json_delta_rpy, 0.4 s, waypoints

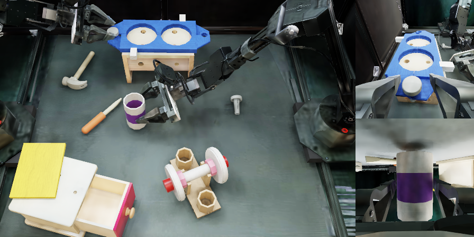R 51 76 61, -25 92 -30, -97 -24 5, 58. L 264 151 166, 8 -93 -35, -100 -8 -2, 47. Camera -500 -11 857, 55 -3 -84, -2 -100 2

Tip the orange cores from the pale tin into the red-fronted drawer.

{"right": {"position": {"x": -21.3, "y": 2.8, "z": 63.9}, "rotation": {"roll": -3.7, "pitch": 9.9, "yaw": -2.0}, "grip": 0.68}, "left": {"position": {"x": -16.6, "y": 4.8, "z": 33.6}, "rotation": {"roll": 4.2, "pitch": -7.8, "yaw": -10.6}, "grip": 0.67}}
